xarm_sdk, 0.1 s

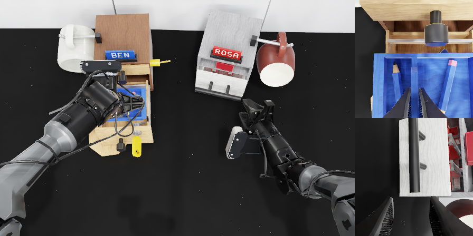R 400 -186 64, 87 29 -41, 46 -15 87, 34. L 395 124 112, 42 2 -91, 3 -100 -1, 6. Camera 22 -14 884, 40 -1 -92, -2 -100 0
right.set_servo_cartesian([399.9, -185.9, 64.1, 115.0, -15.3, 101.6])
right.set_gripper_position(288)
left.set_servo_cartesian([395.4, 124.3, 111.9, -179.3, -24.9, 1.4])
left.set_gripper_position(50)

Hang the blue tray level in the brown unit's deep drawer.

right.set_servo_cartesian([399.9, -185.8, 64.0, 115.0, -15.3, 101.6])
right.set_gripper_position(286)
left.set_servo_cartesian([396.3, 121.7, 114.0, -179.3, -25.3, 1.6])
left.set_gripper_position(0)
